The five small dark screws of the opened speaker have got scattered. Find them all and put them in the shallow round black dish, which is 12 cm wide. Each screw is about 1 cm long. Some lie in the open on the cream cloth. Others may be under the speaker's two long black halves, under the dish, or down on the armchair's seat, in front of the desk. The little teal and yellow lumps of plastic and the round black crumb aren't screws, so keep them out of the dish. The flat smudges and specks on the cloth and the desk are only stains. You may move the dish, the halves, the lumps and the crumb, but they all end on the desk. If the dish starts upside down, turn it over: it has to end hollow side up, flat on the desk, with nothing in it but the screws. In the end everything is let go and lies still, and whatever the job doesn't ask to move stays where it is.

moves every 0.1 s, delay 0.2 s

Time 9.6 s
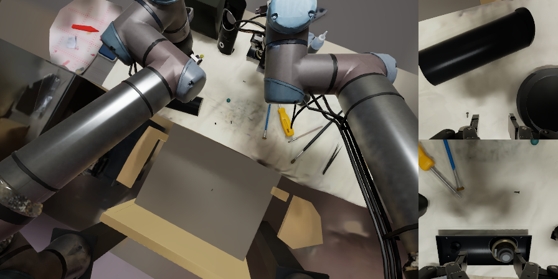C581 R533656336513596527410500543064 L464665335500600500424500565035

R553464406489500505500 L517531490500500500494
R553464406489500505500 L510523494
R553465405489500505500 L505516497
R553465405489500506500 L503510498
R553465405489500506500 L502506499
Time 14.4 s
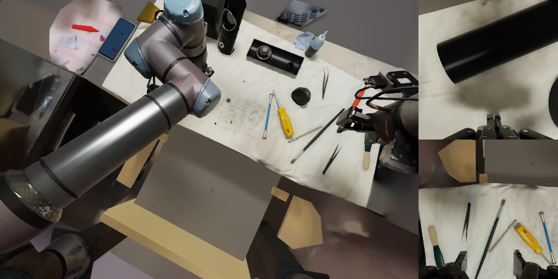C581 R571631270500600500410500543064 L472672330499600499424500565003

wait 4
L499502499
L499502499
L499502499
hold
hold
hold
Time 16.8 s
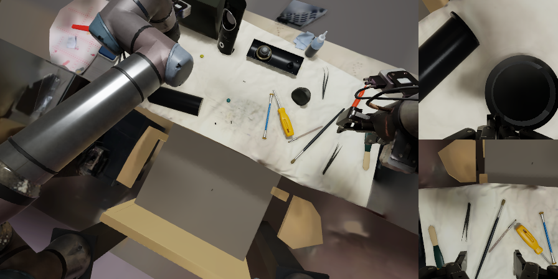C581 R571631270500600500410500543064 L451666346500600500457500590003

L488512509500506500497
L494508504
L497505502
L499503501
L499502501
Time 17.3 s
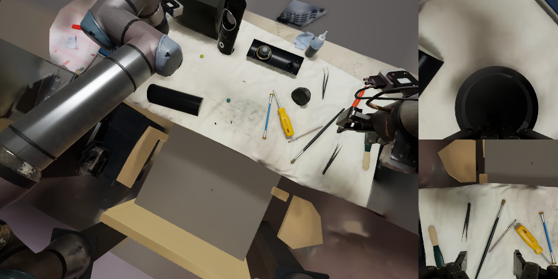C581 R571631270500600500410500543064 L444670351500600500470500595003

hold
hold
hold
hold
hold
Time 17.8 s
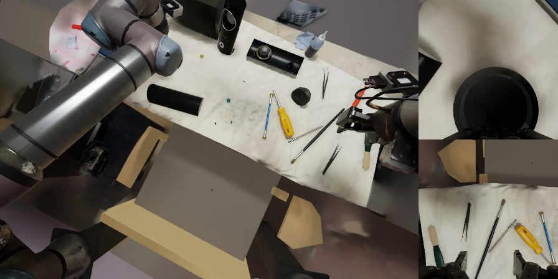C581 R571631270500600500410500543064 L444671351500600499471501596003

hold
L500504499
L499508500
L500508500500500500515
L499507500500500500515
L499505499500500500515
L500503499500500500515
L500496499
L500488499
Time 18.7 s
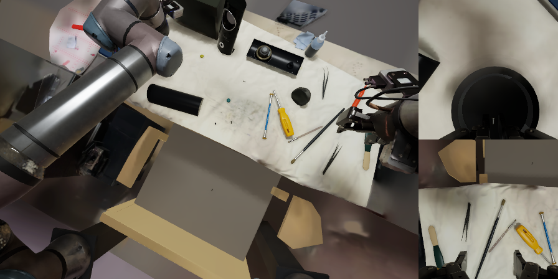C581 R571631270500600500410500543064 L444672351500600499471501596016

L497476493500495500500
L494464486501491500500
L488464473501478500500
L482471460501468500500
L478480449500459500507
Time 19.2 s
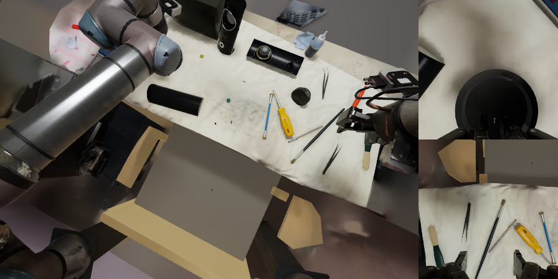C581 R571631270500600500410500543064 L443669350500600499467500594018

L475487443500454500507
L473491439500451500509
L473493436500449500509
L472495436501449500506
L473496436501449500505
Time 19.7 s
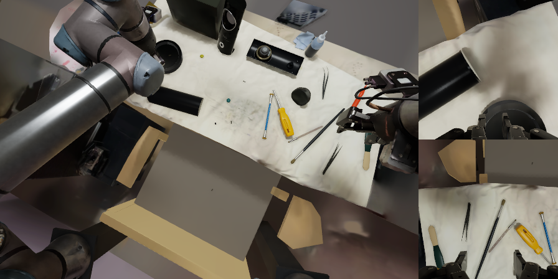C581 R571631270500600500410500543064 L436663335499600499432500573025

L478502449501460499500
L484508463501471499500
L490508477500482499500
L495506487500490499500
L498503493500495500500
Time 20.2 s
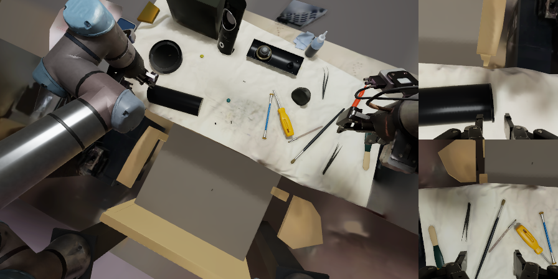C581 R571631270500600500410500543064 L428663319500600500406500535030

L500500496
L501499498
L501498499
L501498499
hold
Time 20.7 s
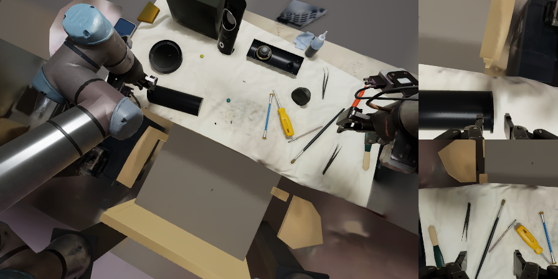C581 R571631270500600500410500543064 L427665317500600500404500529030

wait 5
L500504501
L500508501
L500513501500500500491
L500518500500500500491
L499519500500500500487
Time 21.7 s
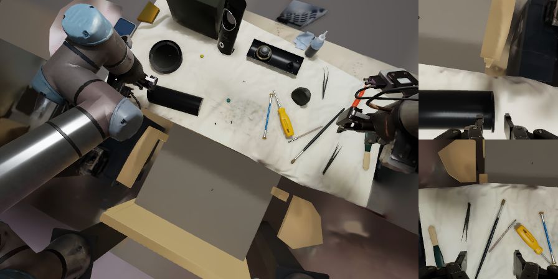C581 R571631270500600500410500543064 L428664316500600500404500529030

L499519500500500500487
L499515500500500500478
L499511500500500500480
L499507500499500500483
L499505500499500500484
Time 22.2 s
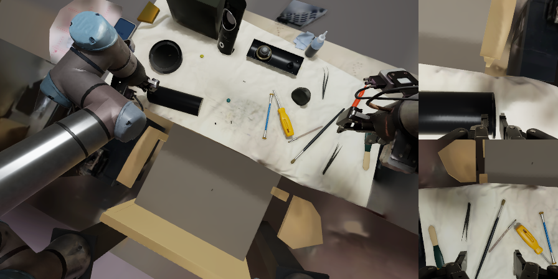C581 R571631270500600500410500543064 L428669316500600500404500529017

L500504500
L500504500
L499499500
L499494499
L499483499
L499473500
L500469501
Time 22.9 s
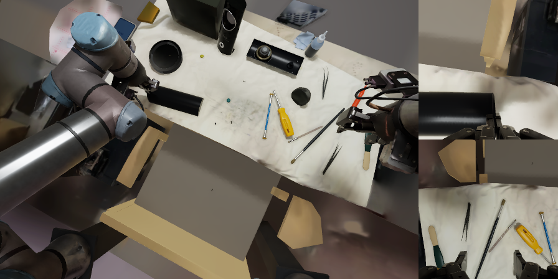C581 R571631270500600500410500543064 L428670316500600500404500529004

L500471501
L500479501
L500486501
L500492501
L500495501
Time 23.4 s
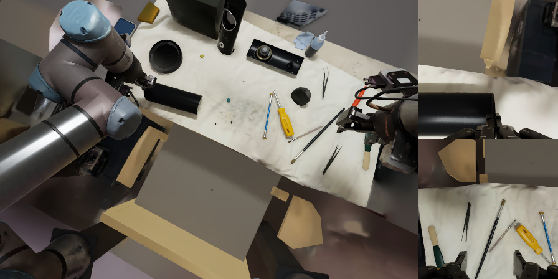C581 R571631270500600500410500543064 L428662316500600499404500529004

L500498500
hold
hold
hold
hold
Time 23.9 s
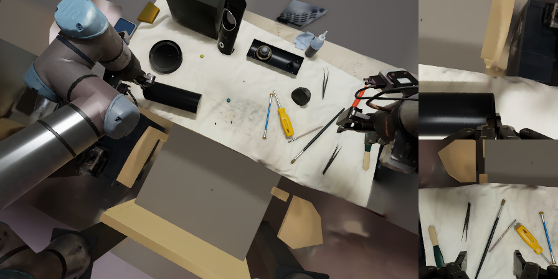C581 R571631270500600500410500543064 L428660316500600500404500529004

L495502503
L490502505
L476503512
L464504518
L452506524
L444506529
L440507531
L438507532
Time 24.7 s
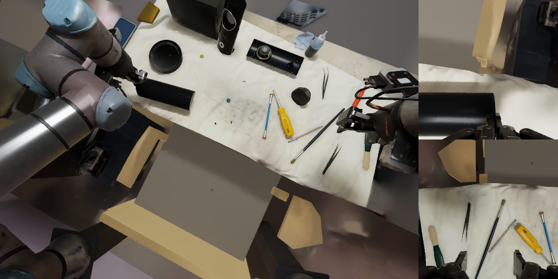C581 R571631270500600500410500543064 L420661320500600500404500529004

L446511528
L455514524
L467518517
L478521512
L487522507
